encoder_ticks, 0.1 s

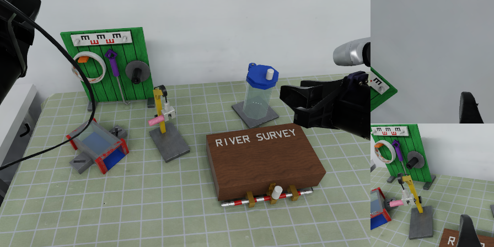R joints 30 62 -45 -3 8 13, 319 -126 310, 80 48 -36, 44 -88 -20, 38. L joints -12 55 -45 -21 -15 -34, 345 241 435, 98 -14 13, -19 -60 78, 39. Camera 18 34 588, 66 3 -75, -1 -100 -5
2386,2756,1533,2018,2137,2193,38,1910,2679,1533,1810,1875,1656,39

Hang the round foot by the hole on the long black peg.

2386,2756,1533,2018,2137,2193,38,1912,2679,1538,1828,1879,1639,40
